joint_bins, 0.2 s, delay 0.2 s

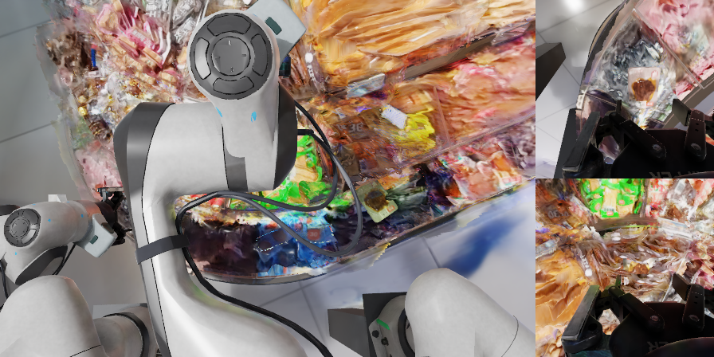R joints -46 -70 65 -127 58 114 3, 440 34 1267, 50 1 -87, 2 100 3, 79. L joints -67 -63 133 -156 120 152 48, 302 366 814, 25 -23 -94, 97 0 26, 78. Camera 78 9 1852, 28 -1 -96, -4 -100 0

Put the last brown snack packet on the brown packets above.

132 127 124 127 126 123 129 227 128 128 128 128 128 128 128 227
